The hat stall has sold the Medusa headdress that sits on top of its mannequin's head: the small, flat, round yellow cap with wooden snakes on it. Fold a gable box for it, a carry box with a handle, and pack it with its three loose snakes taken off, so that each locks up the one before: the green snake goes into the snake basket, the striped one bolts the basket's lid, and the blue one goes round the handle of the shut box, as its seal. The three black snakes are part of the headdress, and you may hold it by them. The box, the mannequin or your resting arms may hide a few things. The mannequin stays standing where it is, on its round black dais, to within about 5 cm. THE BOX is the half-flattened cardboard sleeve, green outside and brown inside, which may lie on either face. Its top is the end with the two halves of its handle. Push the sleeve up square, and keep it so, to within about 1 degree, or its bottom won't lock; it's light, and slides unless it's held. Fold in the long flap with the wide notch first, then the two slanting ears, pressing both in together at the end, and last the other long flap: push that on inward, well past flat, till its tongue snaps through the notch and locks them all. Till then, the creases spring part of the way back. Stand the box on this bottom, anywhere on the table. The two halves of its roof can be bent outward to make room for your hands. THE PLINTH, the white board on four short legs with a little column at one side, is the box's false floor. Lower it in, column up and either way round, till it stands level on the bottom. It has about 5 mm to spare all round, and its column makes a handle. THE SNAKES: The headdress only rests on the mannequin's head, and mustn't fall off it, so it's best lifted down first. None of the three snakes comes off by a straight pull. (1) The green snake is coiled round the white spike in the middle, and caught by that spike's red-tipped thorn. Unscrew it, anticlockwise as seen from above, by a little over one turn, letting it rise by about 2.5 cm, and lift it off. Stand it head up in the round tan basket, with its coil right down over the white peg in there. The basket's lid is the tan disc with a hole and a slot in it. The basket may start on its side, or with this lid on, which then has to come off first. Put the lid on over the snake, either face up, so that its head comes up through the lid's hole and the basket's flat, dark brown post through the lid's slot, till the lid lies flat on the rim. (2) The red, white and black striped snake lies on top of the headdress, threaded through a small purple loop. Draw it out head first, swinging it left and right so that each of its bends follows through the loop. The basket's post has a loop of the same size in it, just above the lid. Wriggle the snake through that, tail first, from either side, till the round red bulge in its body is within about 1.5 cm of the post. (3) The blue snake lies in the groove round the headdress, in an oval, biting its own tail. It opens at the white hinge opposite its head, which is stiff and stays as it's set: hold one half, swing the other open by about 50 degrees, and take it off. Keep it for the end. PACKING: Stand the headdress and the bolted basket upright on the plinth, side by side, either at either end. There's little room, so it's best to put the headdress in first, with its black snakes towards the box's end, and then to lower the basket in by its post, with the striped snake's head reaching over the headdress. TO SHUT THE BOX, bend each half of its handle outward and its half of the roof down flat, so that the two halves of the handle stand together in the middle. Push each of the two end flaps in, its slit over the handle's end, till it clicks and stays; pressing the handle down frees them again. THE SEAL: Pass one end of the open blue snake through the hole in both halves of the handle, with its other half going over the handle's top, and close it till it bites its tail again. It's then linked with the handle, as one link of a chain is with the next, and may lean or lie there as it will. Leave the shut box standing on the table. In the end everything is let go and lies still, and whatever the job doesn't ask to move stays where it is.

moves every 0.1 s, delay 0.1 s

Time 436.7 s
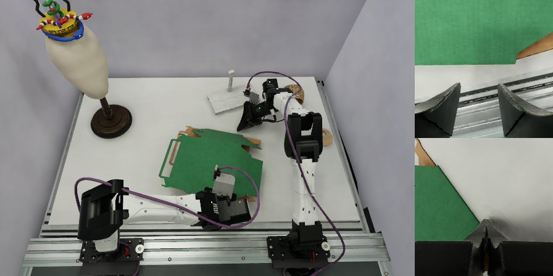C558 R535737410427568509567568529000 L511724319514582556597499477051

R494497487500499503500 L506493525501498500500
R494496491499499501500 L498488529502500499500
R494496497498499500500 L488485529502504500500
R494496499 L486481529502508500500
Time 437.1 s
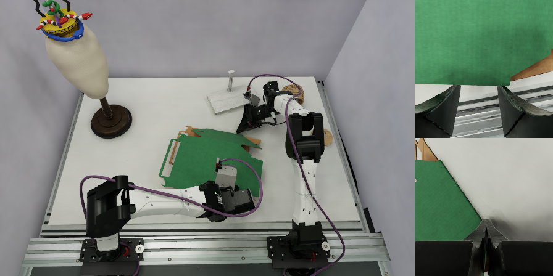C558 R535737408425566509565571529000 L513723325512582556598499482051

R494496501497499500500 L485478534504509499500
R494498502496499500500 L484477538505510499500
R495501500495499500500 L485480538505511499500
R495504497494500500500 L488483537504512499500
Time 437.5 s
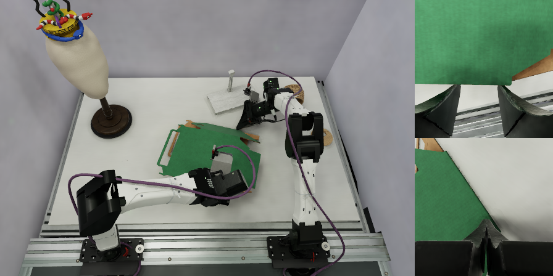C558 R535735411425565511565570531000 L509719334514583554597499477051

R495506493493501499500 L490485537504512499500
R496507492493502499500 L492485539505511498500
R496508491492503499500 L495485540506510497500
R496509490492503499500 L497484539507509497500
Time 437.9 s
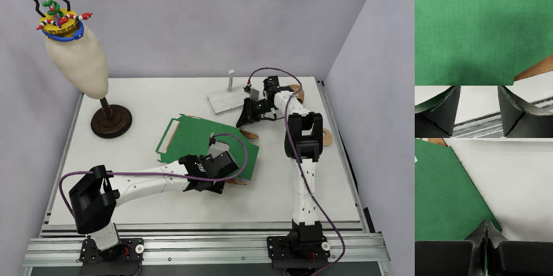C558 R534734413425564513565569531000 L505717342517584551595500468051

R496510488492503499500 L500484536507508496500
R496510486491502499500 L504484528507507496500
R496510484491502499500 L507484526508506495500
R496509483491501498500 L509485524508506495500
